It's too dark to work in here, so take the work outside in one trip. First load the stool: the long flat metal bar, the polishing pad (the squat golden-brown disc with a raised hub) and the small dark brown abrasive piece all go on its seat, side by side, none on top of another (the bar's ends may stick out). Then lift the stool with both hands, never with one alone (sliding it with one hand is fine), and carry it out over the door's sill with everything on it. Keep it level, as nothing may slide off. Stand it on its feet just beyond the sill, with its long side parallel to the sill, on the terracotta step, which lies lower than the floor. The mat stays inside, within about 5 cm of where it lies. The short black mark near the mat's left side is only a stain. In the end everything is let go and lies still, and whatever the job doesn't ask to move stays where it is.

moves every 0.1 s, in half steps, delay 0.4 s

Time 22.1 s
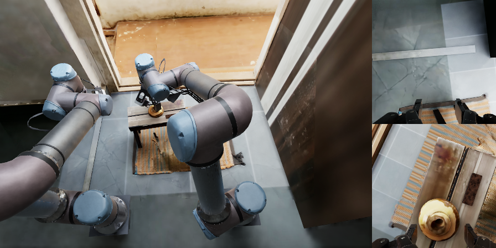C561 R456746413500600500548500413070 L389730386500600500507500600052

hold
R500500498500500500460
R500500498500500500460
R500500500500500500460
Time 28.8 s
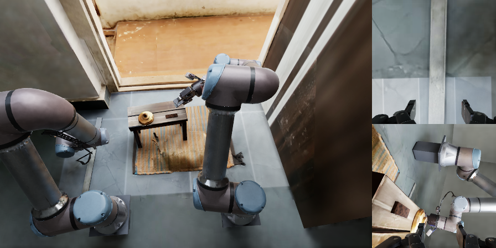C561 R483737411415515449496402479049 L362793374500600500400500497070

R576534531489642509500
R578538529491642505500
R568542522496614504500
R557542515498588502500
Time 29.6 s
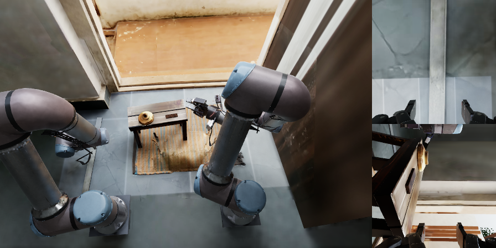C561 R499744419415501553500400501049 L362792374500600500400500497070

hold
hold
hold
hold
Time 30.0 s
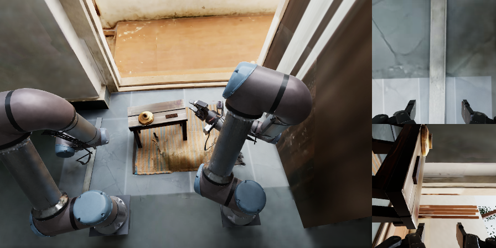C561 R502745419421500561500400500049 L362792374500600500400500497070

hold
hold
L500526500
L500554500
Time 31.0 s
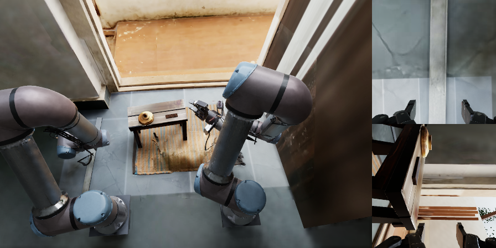C561 R502745419420500560500400500049 L362799374500600500400500497070

L500502500500500500460
L500496500500500500460
L500496500500500500460
hold
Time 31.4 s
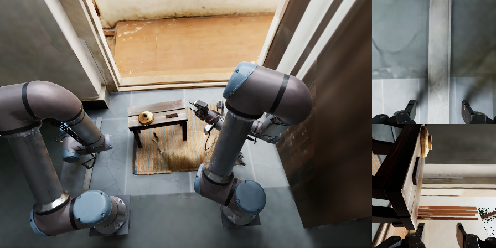C561 R502745419420500560500400500049 L362808374500600500400500497070

L500498500500500500460
L500498500500500500468
L500466500500500500479
L500434502500500500479
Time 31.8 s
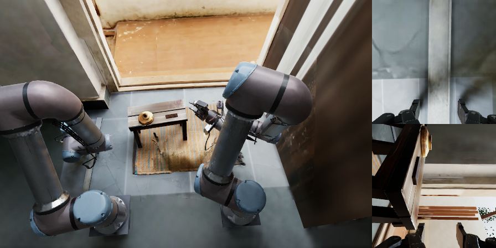C561 R502745419420500560500400500049 L362808374500600500400500497045

L500408502500500500479
L500392502
L500426500
L500464500
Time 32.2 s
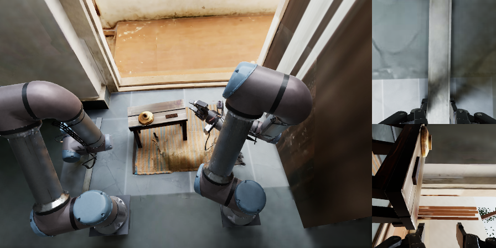C561 R502745419420500560500400500049 L362807374500600500400500497034

L500488500
hold
hold
hold
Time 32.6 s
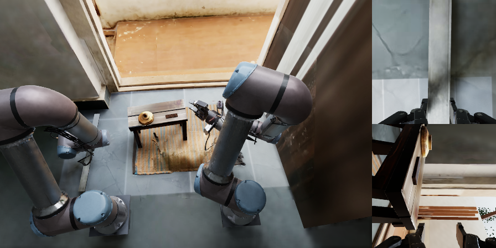C561 R502745419420500560500400500049 L362795374500600500400500497034

hold
L502474502
L504444502
L515392509500508500490
L529348515500512500490
L561314532500528500490
L590292544500540500490
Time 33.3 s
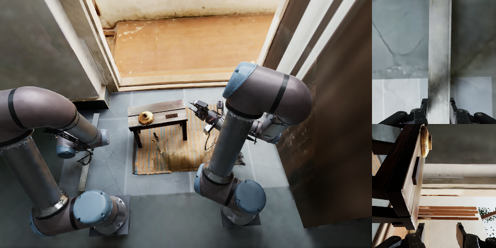C561 R502745419420500560500400500049 L362794374500600500400500497034

L629300564500556500490
L660316577500568500490
L685346589500578500490
L700372596500586500490
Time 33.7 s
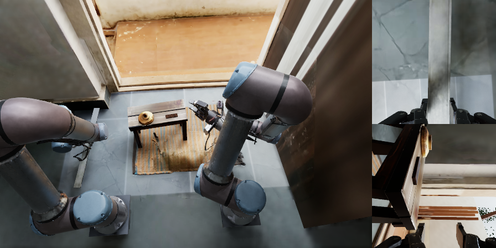C561 R502745419420500560500400500049 L365779376500600499400500502034

L710400601500590500490
L716418604502592500490
L719434606502594498490
L721446608500594498490
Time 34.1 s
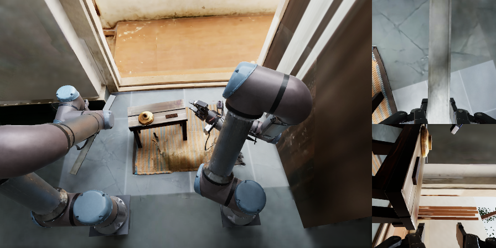C561 R502745419420500560500400500049 L383757385500600499404500528034

L723460608500594500490
L723468608500596500490
L721486606500594500490
L718500604500592500490
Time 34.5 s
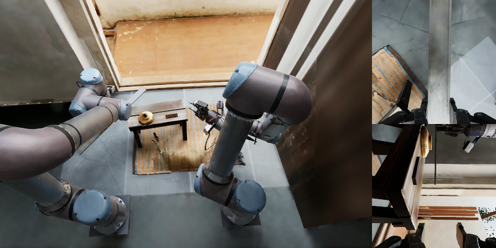C561 R502745419420500560500400500049 L412746399500600500425500566034

L694534594500582500490
L671562582500572500490
L618584555500550500490
L569594532500530500490
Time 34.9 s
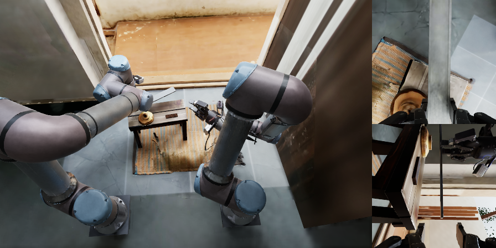C561 R502745419420500560500400500049 L435743411500600500452500588034

L527574512500512500490
L496550498500498500490
L489526493
L487510493
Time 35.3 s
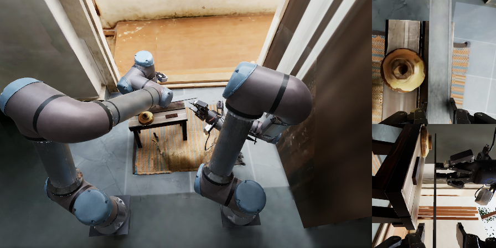C561 R502745419420500560500400500049 L457750421500600500482500598034

L488502497
L492498497
L496496500
L498496500
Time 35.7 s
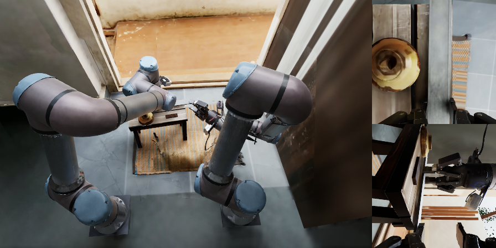C561 R502745419420500560500400500049 L457756421500600500482500598034

L498496500
L498496500
L498496502
L498496502
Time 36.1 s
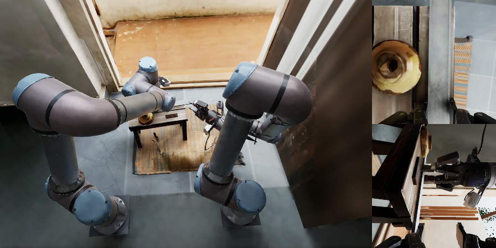C561 R502745419420500560500400500049 L456756421500600500481500598034

L498496502
L498496502
L498496502
L500496502
L500496502
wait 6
L500500498500500500516
L500500498500500500516
L500490498500500500516
L500480498500500500516
L498454498492504499515
L498430496484508497500
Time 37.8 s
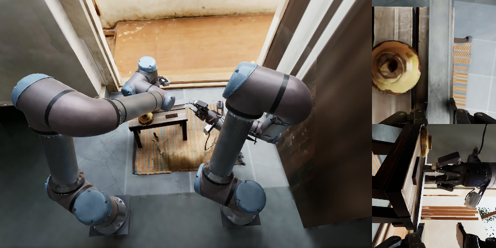C561 R502745419420500560500400500049 L456756421500600500481500598034

L496418478467520491500
L494414457449530483500
L484426434435534468500
L475438419424536457500
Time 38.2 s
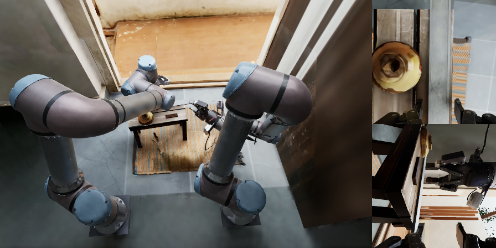C561 R502745419420500560500400500049 L456753421500600499482501598050

L468454411421530441500
L462462408422522429500
L460468414429508415500
L457472420436494408500
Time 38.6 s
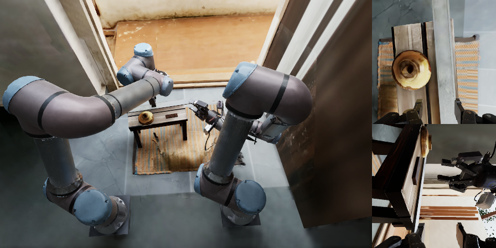C561 R502745419420500560500400500049 L455743416507597476495524597050

L456478432450478403500
L455482444461464400500
L452486458475450401500
L449490465484440404500
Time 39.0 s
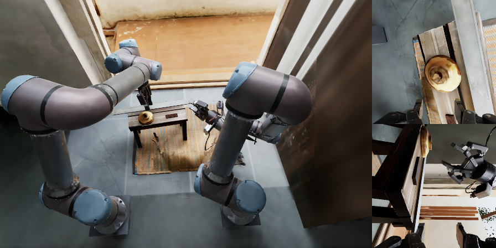C561 R502745419420500560500400500049 L450738404530578446515552584050

L448494473498430409500
L448498479505422416500
L449500483519416423500
L449502487526412432500
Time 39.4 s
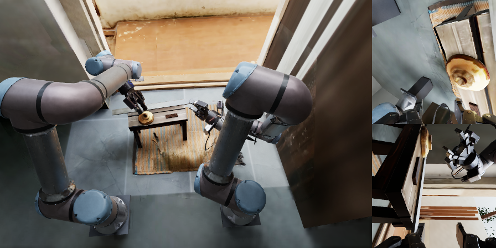C561 R502745419420500560500400500049 L445735398566549443526556578050

L449504491527406442500
L448502495525400450500
L448504497514396455500
L446504499502394458500
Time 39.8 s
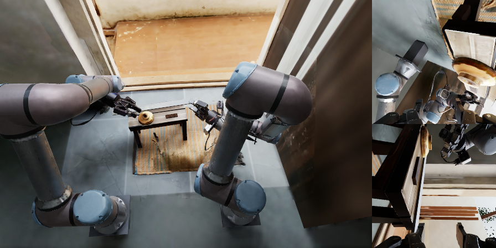C561 R502745419420500560500400500049 L440735395591525466519548586050

L446504501485396461500
L444506503474398459500
L443512505454410458500
L445518507440422452500
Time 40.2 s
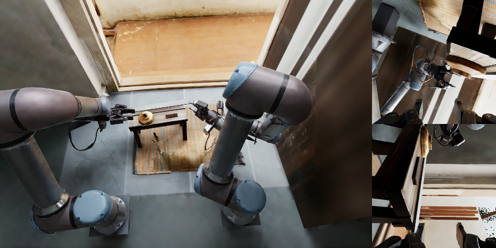C561 R502745419420500560500400500049 L433735395599502512488537592050

L447524509429436445500
L451530510421446439500
L448536517412452428500
L448542521405454419500
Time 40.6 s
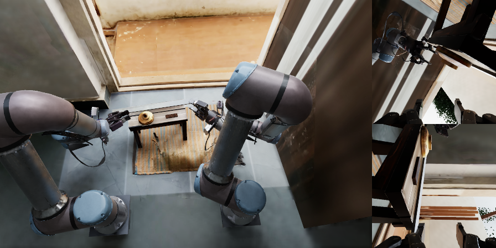C561 R502745419420500560500400500049 L427735396585490552461553575050

L449546528405458413500
L451548532408462411500
L459542526426470427500
L470536521443476443500
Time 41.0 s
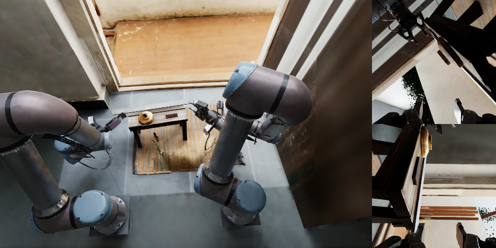C561 R502745419420500560500400500049 L421739398568490573466584543050

L483522511467488467500
L494512503485496487500
L500506498494500495500
hold
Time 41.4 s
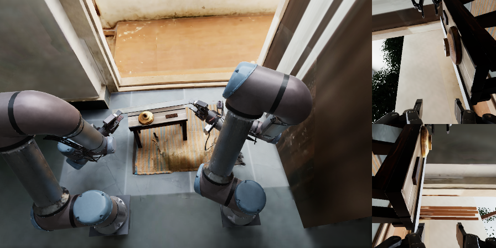C561 R502745419420500560500400500049 L415744402554498584494600506050

hold
hold
hold
R500516500 L500518498
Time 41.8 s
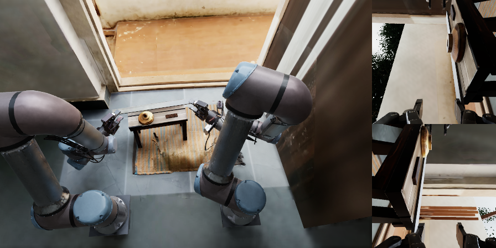C561 R502745419420500560500400500049 L414745403552500585500600500050

R500534500 L500534500
R498562500 L502564500
R496586500 L506586501
R482596498 L522594506
R466598495 L537596507
R449568491 L555566511
